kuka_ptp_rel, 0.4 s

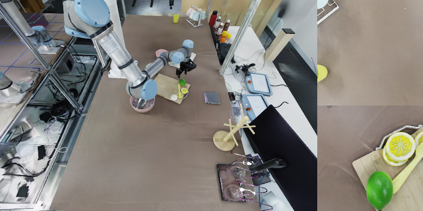R joints 45 -47 83 -90 119 107, 573 -173 109, 0 0 -100, -79 -62 0, 75. L joints -92 -84 -104 -90 -134 7, 469 805 271, 11 4 -99, -20 -98 -6, 88. Camera 408 -1129 1009, -2 57 -82, 100 5 1

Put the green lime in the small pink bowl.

R: PTP_REL {A1 0.05, A2 0.01, A3 0.12, A4 -0.15, A5 0.03, A6 -0.25}
R: GRIP(75.1)
